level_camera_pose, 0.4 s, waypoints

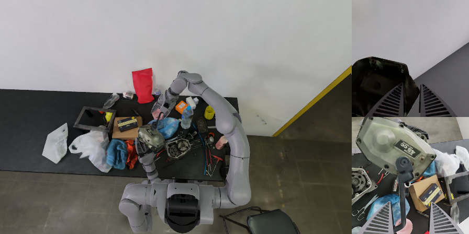R -118 1052 598, -44 89 -8, -85 -39 35, 70. L -229 1101 453, -23 -75 62, -84 -16 -51, 29. Camera 1524, 0 88 48, 100 0 0
R470763399456589492415461535070 L443775363477425562416484449029

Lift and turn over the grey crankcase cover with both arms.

R474757400457590492414462534082 L443775363477425562416484449000
